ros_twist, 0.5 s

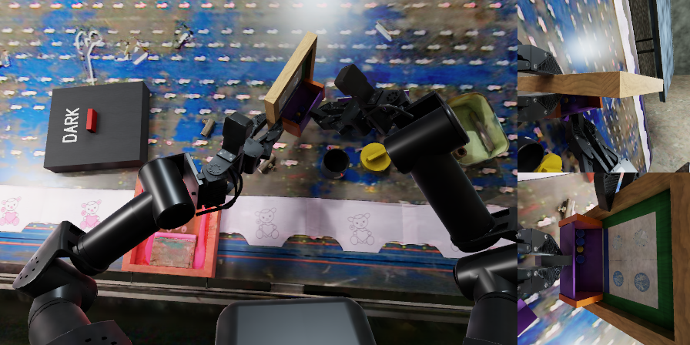R 560 -71 153, 32 59 -74, 87 -49 -1, 14. L 524 46 196, 76 -42 -49, -49 -87 0, 24. Camera 153 -3 1015, 28 9 -95, 4 -100 -8

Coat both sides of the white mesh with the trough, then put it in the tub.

right_twist: {linear: {x: 0.000, y: -0.001, z: 0.068}, angular: {x: 0.00, y: 0.00, z: 0.00}}
right_gripper: {position: 0.000}
left_twist: {linear: {x: 0.000, y: 0.000, z: 0.000}, angular: {x: 0.00, y: 0.00, z: 0.00}}
left_gripper: {position: 0.000}
